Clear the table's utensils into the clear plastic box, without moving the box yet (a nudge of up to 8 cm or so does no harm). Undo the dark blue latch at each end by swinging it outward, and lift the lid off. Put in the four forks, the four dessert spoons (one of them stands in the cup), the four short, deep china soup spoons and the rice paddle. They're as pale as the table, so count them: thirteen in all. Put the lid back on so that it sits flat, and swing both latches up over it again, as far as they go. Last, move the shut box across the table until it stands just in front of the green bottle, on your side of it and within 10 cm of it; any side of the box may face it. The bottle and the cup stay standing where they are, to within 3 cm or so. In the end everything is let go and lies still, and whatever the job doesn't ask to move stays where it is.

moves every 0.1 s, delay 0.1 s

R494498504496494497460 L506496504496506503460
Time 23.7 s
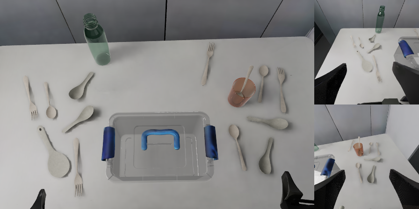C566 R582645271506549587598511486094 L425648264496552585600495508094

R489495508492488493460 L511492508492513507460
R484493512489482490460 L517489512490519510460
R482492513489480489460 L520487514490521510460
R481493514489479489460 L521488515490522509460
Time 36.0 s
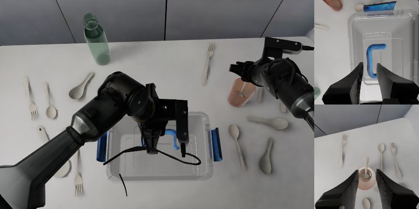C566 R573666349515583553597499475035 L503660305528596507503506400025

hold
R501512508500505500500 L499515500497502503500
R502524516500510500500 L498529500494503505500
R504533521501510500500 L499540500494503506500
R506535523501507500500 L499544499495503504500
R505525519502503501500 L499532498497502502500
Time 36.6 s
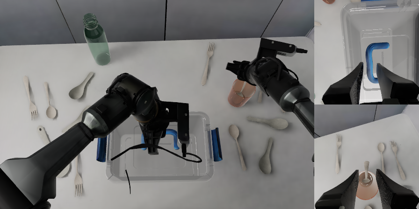C566 R574675353520584551594498467035 L503668305524597502501502400025

R504516514 L499520498
R504507508 L500508498
R504502505 L499506498
R504499503 L498506497
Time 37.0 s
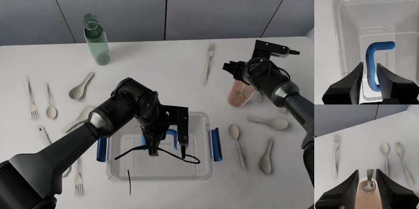C566 R573681357520583552594498466035 L503673306523597501501501400025

R504499502 L498506497
R504499501500501500464 L498506497
R504499501500501500464 L498506497
R503500500500501500479 L498506497
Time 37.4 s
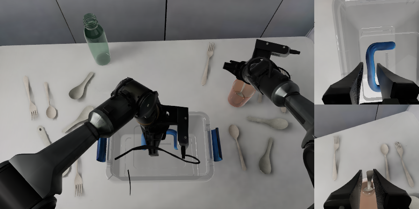C566 R574680358520583552594499466016 L503673306523597501500501400025

R502500500500501500490 L498506497
R501500500500501500490 L498506497
R501500500500500500490 L497505497
L497505497498500501475
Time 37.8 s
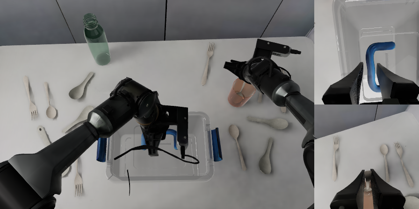C566 R574680358520583552594499465010 L503673306524597501500501400025

L497505497498500502475
L497505498499500502486
L497505498499500502486
L497505499499500502486
R501486504 L497505499
R503472509 L497505499
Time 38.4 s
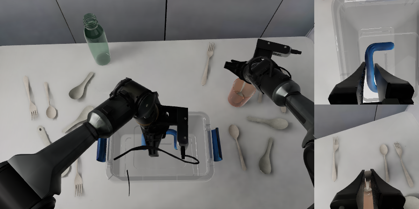C566 R575680358520583552594499465010 L503673305525597501500501400015

R504461512 L497505499
R504468507 L497505499
R502466501 L497480499502500500490
R500461497 L496456500504499497490
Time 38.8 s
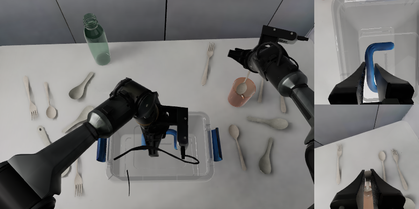C566 R576671362520583552594499466010 L503673305525597501500501400015

R493446492498498500490 L493439507508492494490
R487435487497495500490 L493425516511486489490
R478444480495491500490 L494434520511482489490
R470457475493487499490 L494449520508482490490
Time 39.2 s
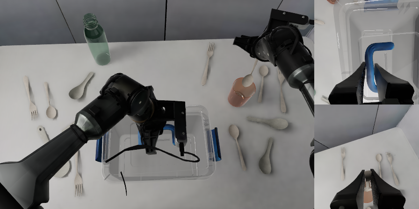C566 R575655361520584551594498467010 L501662306527596506507504400015

R465469473492485499490 L495461516505483492490
R471479478493488499490 L496468512504487494490
R472478478497488499490 L496467513505487494490
R471475477500486500490 L495465515505485493490
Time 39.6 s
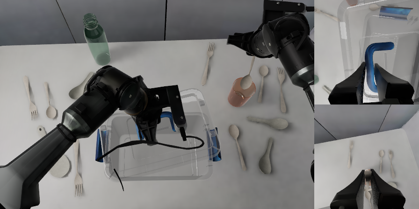C566 R567645355515587547598494480010 L499656311529595513524506403015

R467470475503484500490 L493463518505483492490
R475477481502487500490 L495466515505487493490
R475479480503487500490 L494466515506487493490
R475481479503487499490 L494466515506487493490
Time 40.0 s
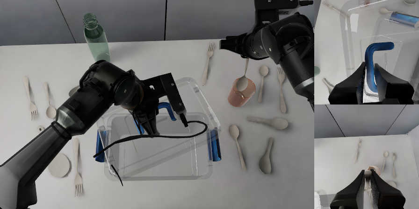C566 R558637350508586551600494494010 L497653315529594518538506408015

R474480479504487499490 L494466515506486493490
R476481481503488500490 L495466515506487493490
R480485483502490500490 L495466514506488493490
R484489485502492499490 L496466514506489493490
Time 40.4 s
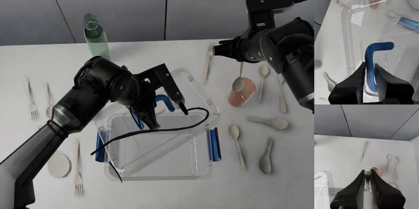C566 R552631346503583555600493505010 L495651317529593522548506413015

R486490487502493500490 L496467512506490493490
R488492488501494500490 L496469511506491494490
R490493490501494499490 L497470509505492494490
R490494490501495499490 L497470509506493494490
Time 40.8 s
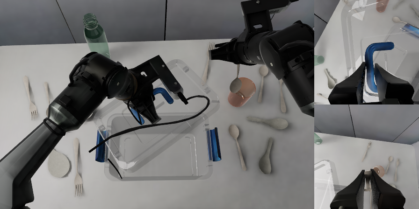C566 R548628343499582557599492512010 L494648321528592526557505418015

R490493490501495500490 L497470509506493494490
R492494491501496500490 L497472508506494495490
R495495492501497499490 L498471508506495495490
R496497493 L498472507506496495490
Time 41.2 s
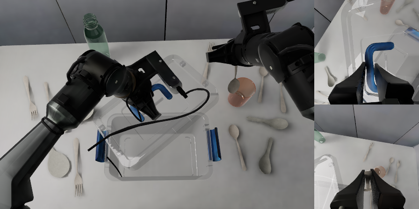C566 R546626342498581558599492515010 L493647322528592527562504422015

R497498494 L499473506505497495490
R498499495 L499475504505498495490
R498499495 L500475504505498496490
R498499495 L500476503505498496490
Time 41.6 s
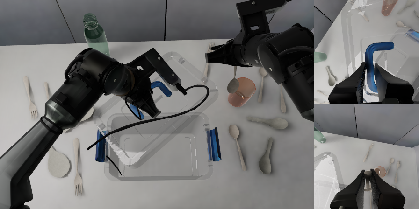C566 R545626341497581559598492516010 L493646323528592528563505423015

R499499496 L500476503505498496490
R500500497 L500480502504499496490
L499486501503499497490
L499493501
